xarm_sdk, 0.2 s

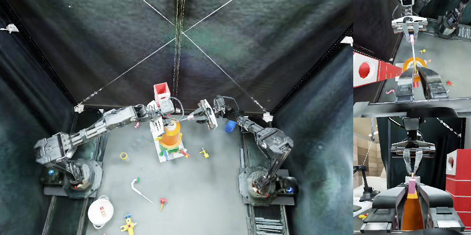R 241 -78 327, -35 88 33, 93 37 2, 9. L 206 14 349, 23 -67 -71, -95 -32 0, 3. Camera -207 7 1226, 44 -2 -90, 4 -100 4
right.set_servo_cartesian([241.0, -77.6, 326.7, 3.1, -70.7, -71.3])
right.set_gripper_position(128)
left.set_servo_cartesian([206.3, 14.4, 349.0, -179.6, -45.1, -71.6])
left.set_gripper_position(46)

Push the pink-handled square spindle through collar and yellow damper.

right.set_servo_cartesian([231.2, -74.8, 323.1, 2.3, -71.1, -69.0])
right.set_gripper_position(99)
left.set_servo_cartesian([206.1, 15.4, 350.2, -179.7, -45.6, -71.5])
left.set_gripper_position(0)
